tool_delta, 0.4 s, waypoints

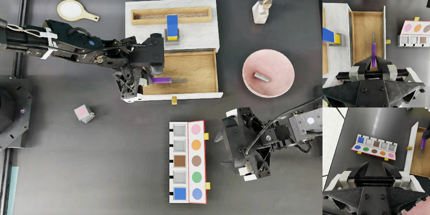R 119 719 69, -58 81 -12, -21 0 98, 46. L -56 759 262, 46 89 2, 4 0 -100, 13. Camera 804, -3 97 24, 100 4 0

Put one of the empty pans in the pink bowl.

R528546522491495514501 L514508462501503501487
